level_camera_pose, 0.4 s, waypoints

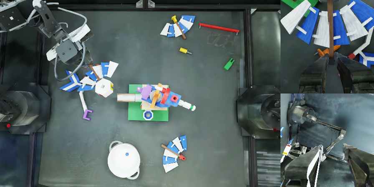R 90 336 -201, -98 18 5, -19 -93 -31, 32. L -186 570 157, 36 82 -44, -81 4 -59, 8. Camera 694, -2 100 9, 100 2 0
R522584200402518505481407469032 L453643289536582456419504441008

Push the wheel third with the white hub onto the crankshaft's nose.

R522585200402520508478410462035 L451640284541578453422503437000
